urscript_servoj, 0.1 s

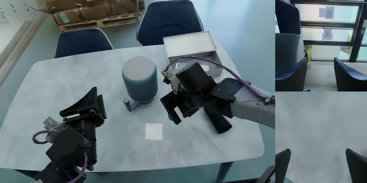R joints 34 84 58 -29 -3 5, 284 -103 122, 45 37 -81, 53 -84 -9, 86. L joints -45 53 26 27 -51 -93, 300 159 286, 100 9 0, 0 4 100, 42. Camera 3 -2 702, 56 6 -82, -10 -98 -14
servoj([0.5966, 1.4659, 1.0137, -0.4983, -0.0562, 0.0789]) # right
rq_move(3) # right
servoj([-0.7938, 0.9304, 0.4593, 0.4677, -0.8843, -1.6163]) # left
rq_move(133) # left

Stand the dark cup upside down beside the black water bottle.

servoj([0.5007, 1.5477, 1.1873, -0.7225, -0.1059, 0.0498]) # right
rq_move(0) # right
rq_move(134) # left
